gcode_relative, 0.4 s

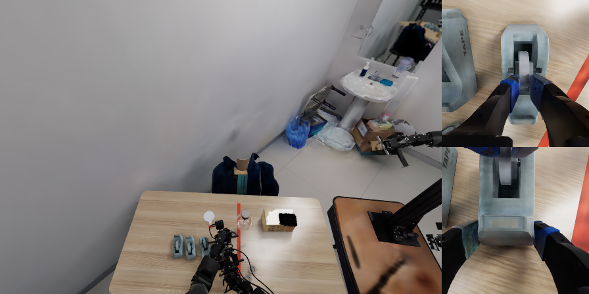R 301 75 25, 73 23 -64, 30 -95 1, 46. L 351 90 65, 20 6 -98, 30 -95 0, 10. Camera -69 66 1278, 68 4 -73, 6 -100 -1

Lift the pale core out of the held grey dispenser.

T1 G91 G1 X0.0 Y0.0 Z0.0 A0.0 B0.0 C0.0 S1.3
T2 G91 G1 X-0.4 Y-0.9 Z2.9 A0.2 B0.0 C-0.2 S0.0
